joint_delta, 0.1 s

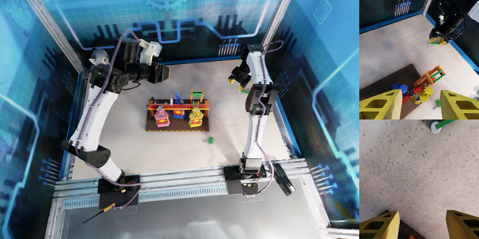R joints -7 134 130 -87 -6 40, 449 -339 119, 1 11 -99, -72 -69 -8, 42. L joints -32 95 124 -65 20 -11, 322 36 422, 47 -69 -56, -63 -70 33, 33. Camera -185 9 982, 46 -2 -89, -9 -100 -2

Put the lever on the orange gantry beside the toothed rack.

R483537535497572639501 L500500500500500500501
